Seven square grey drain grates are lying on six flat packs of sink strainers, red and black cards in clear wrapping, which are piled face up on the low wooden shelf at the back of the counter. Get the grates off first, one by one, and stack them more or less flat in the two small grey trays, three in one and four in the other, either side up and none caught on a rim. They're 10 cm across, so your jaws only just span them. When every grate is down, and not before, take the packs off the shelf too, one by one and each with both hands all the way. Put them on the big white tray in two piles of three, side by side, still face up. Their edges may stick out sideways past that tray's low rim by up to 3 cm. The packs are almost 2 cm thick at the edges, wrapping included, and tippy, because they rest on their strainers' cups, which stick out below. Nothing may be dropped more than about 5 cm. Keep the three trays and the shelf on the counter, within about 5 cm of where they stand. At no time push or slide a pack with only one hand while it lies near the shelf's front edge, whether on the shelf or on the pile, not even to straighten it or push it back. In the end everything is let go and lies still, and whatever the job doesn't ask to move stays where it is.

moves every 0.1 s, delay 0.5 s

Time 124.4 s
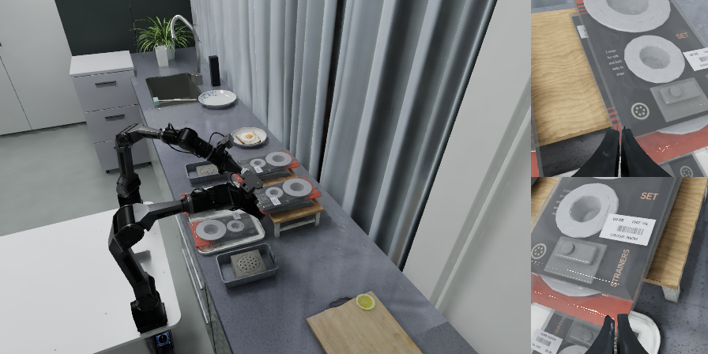C535 R494690488547562563566523428000 L479691528580560498508485401000

R533508500499504500500 L522512523502497503500
R526507495499504500500 L515511525502496504500
R522506494499504500500 L512510525502496504500
R521505494499504500500 L511509526502496504500
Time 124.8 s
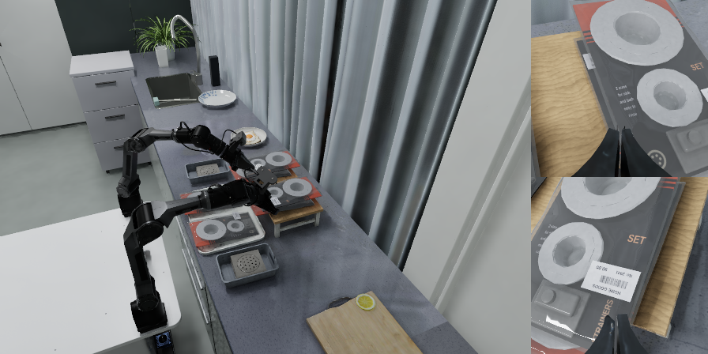C535 R504690492547561564567523429000 L490690532580560497507485401000

R522505494499504500500 L511509526502496503500
R522506492499504500500 L510509526502495503500
R521506491499504499500 L510509526502495503500
R520504491499505499500 L509507526502495503500
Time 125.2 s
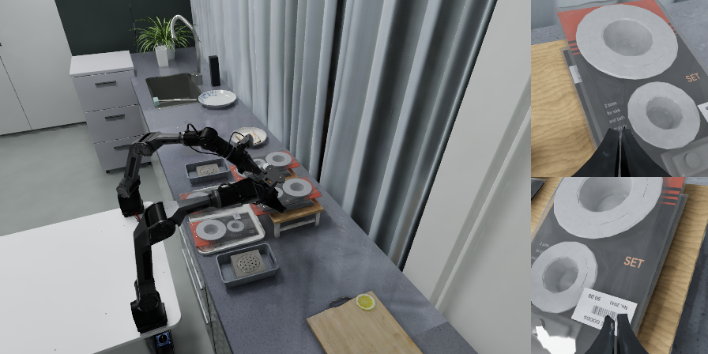C535 R510692496545562564567524430000 L496692530580560494504484401000

R520503491499505499500 L508507527502495503500
R520502490499505499500 L508507527502495503500
R519502487499505499500 L506506527502495503500
R516502486499505499500 L504505528502495504500
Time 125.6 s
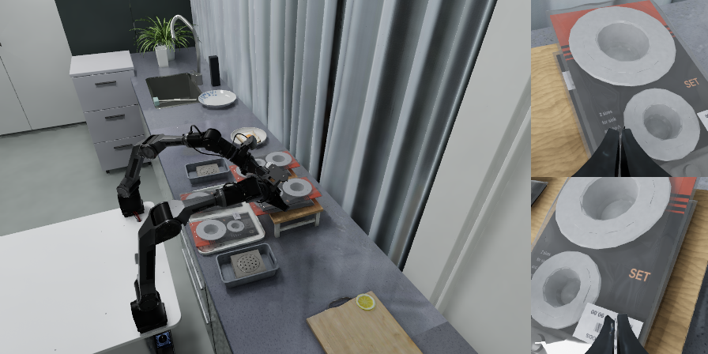C535 R512693499544562565568524431000 L499693529580560493503484401000

R516501484499505498500 L502504529502495504500
R515500483499505498500 L501504530502495503500
R516501483499505498500 L501504530502495503500
R516501483499505498500 L501504530502494503500
